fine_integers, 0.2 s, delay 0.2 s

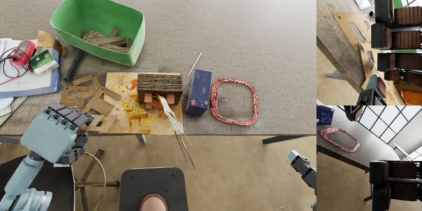R 277 -422 177, 80 0 -60, 0 100 0, 145, tips -79 -43 124, -125 -204 91, -101 -217 86, -14 -82 62, 5 -92 53. L 420 197 64, 41 -13 -90, 87 -26 43, 2, tips -69 84 98, -68 104 102, -37 86 74, -12 83 61, 8 92 53. Camera 282 -20 562, 36 -4 -93, -4 -100 2
27698,-42165,17662,1,22087,40,14469,-7878,-4272,12367,-12534,-20351,9140,-10058,-21715,8599,-1417,-8161,6161,545,-9169,5268,42033,19701,6415,22149,16451,3594,155,-6912,8399,9761,-6790,10410,10227,-3715,8601,7393,-1219,8280,6149,826,9195,5333

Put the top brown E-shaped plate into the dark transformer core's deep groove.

27694,-42165,17661,1,22081,39,14471,-7870,-4265,12367,-12534,-20350,9140,-10058,-21715,8599,-1417,-8161,6159,545,-9174,5281,41845,19706,8011,22138,16474,3668,0,-6912,8399,9761,-6771,10359,10193,-3715,8601,7393,-1217,8254,6095,826,9178,5287
